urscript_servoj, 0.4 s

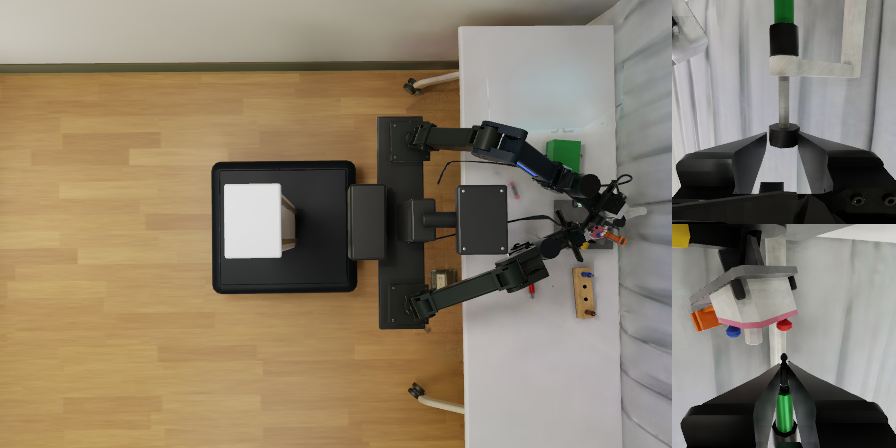R joints 24 150 69 78 -1 2, 538 -2 122, 90 43 -3, -43 90 1, 7. L joints -21 118 74 33 14 2, 544 4 287, 81 -55 -18, 56 83 0, 30. Camera -266 -50 1983, 2 2 -100, 100 1 2
servoj([0.4178, 2.6107, 1.2079, 1.3656, -0.0241, 0.0356]) # right
rq_move(233) # right
servoj([-0.3696, 2.0575, 1.2896, 0.5787, 0.2506, 0.0368]) # left
rq_move(165) # left

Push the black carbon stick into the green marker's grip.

servoj([0.4178, 2.5988, 1.2002, 1.3571, -0.0241, 0.0355]) # right
rq_move(255) # right
rq_move(206) # left
